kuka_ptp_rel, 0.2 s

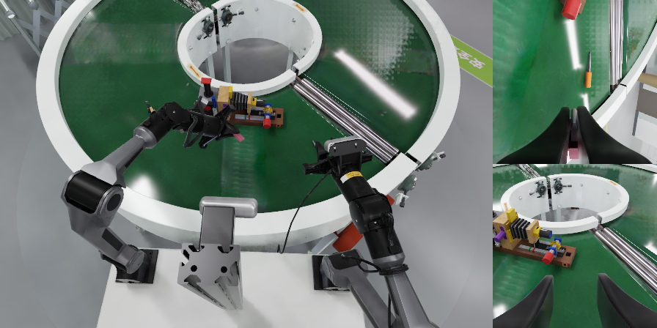R joints 17 42 -42 -2 28 1, 253 -227 293, 91 22 -36, 25 -97 3, 35. L joints -23 98 -76 -49 46 -23, 357 13 188, 27 -71 -64, 32 -56 76, 8. Camera -145 -39 921, 47 1 -88, 4 -100 1

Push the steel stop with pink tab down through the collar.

R: GRIP(35.5)
L: PTP_REL {A1 -0.04, A2 0.37, A3 -0.30, A4 0.66, A5 -0.29, A6 -4.15}
L: GRIP(0.0)
